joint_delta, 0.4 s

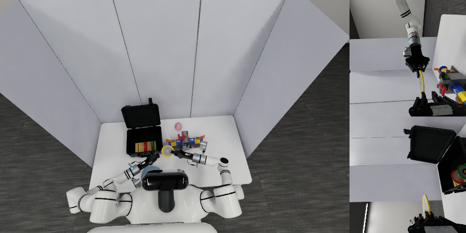R joints 12 115 -88 -51 117 80 -28, 336 -27 283, 29 96 0, 1 0 -100, 3. L joints -10 -85 150 75 162 -50 -107, 315 70 278, 53 -84 -3, -3 1 -100, 19. Camera -125 -44 1376, 56 -1 -83, -4 -100 -2

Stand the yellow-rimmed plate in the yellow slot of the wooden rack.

R500500500500500500500497 L508501507500500479518501
